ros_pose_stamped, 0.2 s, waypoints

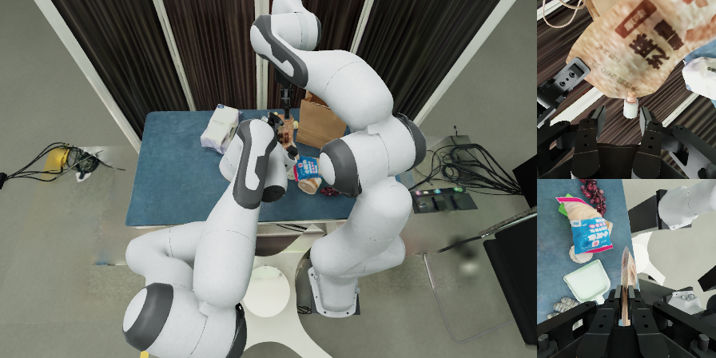R 449 -57 385, -46 -6 -89, -88 11 45, 6. L 416 14 379, 95 8 -32, -30 61 -73, 40. Camera -196 -7 1159, 46 1 -89, 3 -100 1
right_pose: {position: {x: 0.4485, y: -0.0566, z: 0.3845}, orientation: {x: 0.653, y: -0.718, z: -0.136, w: 0.197}}
right_gripper: {position: 0.0056}
left_pose: {position: {x: 0.4161, y: 0.0136, z: 0.3785}, orientation: {x: -0.376, y: 0.719, z: -0.228, w: 0.538}}
left_gripper: {position: 0.0404}

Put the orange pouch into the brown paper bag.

right_pose: {position: {x: 0.4735, y: -0.0626, z: 0.3971}, orientation: {x: 0.647, y: -0.732, z: -0.131, w: 0.170}}
right_gripper: {position: 0.0000}
left_pose: {position: {x: 0.3842, y: 0.0150, z: 0.3808}, orientation: {x: -0.375, y: 0.723, z: -0.220, w: 0.537}}
left_gripper: {position: 0.0405}
